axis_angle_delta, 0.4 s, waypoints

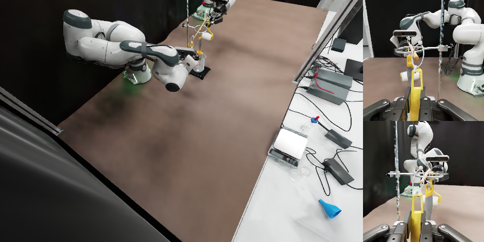R 355 -371 266, -29 96 -5, 96 29 -1, 17. L 317 -91 282, -3 -99 -17, -100 3 0, 16. Camera 844 -1138 868, -35 42 -84, 83 56 -6

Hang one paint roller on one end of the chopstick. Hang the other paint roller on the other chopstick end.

right position: 0.2 1.1 -0.4; rotation: 0.17 -0.51 -0.84 1.1; gripper: 0.0
left position: 0.5 -1.9 -1.1; rotation: 0.94 -0.02 0.34 0.5; gripper: 0.0
